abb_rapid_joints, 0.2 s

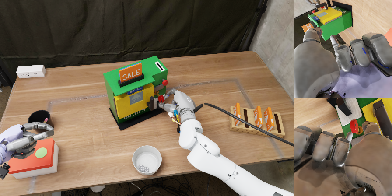R joints -45 -24 -41 -119 -18 -63 -20, 603 -84 139, 51 44 -74, -66 75 -2, 30, tips -64 -140 231, -60 -179 231, -30 -142 132, -9 -145 129, 10 -152 121. L joints 87 41 -42 -123 -30 34 -36, 445 328 268, 8 -95 -31, 78 26 -57, 24, tips -55 155 215, -53 189 216, -24 157 120, -4 160 116, 15 165 107. Camera 35 94 876, 62 -11 -77, -18 -98 0
T_ROB_R: MoveAbsJ [-45.1,-24.3,-41.4,-119.1,-17.7,-62.9,-20.2], vmax, fine, tool0;
T_ROB_R: g_MoveTo 30.3;
T_ROB_R: Set_thumb [-64.0,-139.7,230.5];
T_ROB_R: Set_index [-59.5,-179.1,231.0];
T_ROB_R: Set_middle [-30.1,-141.9,132.1];
T_ROB_R: Set_ring [-9.4,-144.7,128.6];
T_ROB_R: Set_little [9.5,-152.0,120.9];
T_ROB_L: MoveAbsJ [86.5,41.5,-41.7,-122.8,-29.8,33.7,-36.1], vmax, fine, tool0;
T_ROB_L: g_MoveTo 24.5;
T_ROB_L: Set_thumb [-54.9,155.4,214.7];
T_ROB_L: Set_index [-53.4,188.7,215.8];
T_ROB_L: Set_middle [-24.5,157.5,119.7];
T_ROB_L: Set_ring [-3.6,159.5,115.9];
T_ROB_L: Set_little [15.3,165.5,107.5];

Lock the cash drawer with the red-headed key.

T_ROB_R: MoveAbsJ [-45.8,-23.5,-40.8,-118.6,-19.9,-62.6,-18.6], vmax, fine, tool0;
T_ROB_R: g_MoveTo 32.9;
T_ROB_R: Set_thumb [-63.6,-140.5,230.3];
T_ROB_R: Set_index [-59.3,-178.5,230.8];
T_ROB_R: Set_ring [-9.4,-144.7,128.5];
T_ROB_L: g_MoveTo 27.0;
T_ROB_L: Set_index [-53.2,188.2,215.6];
T_ROB_L: Set_ring [-3.6,159.5,116.0];
T_ROB_L: Set_little [15.3,165.5,107.4];
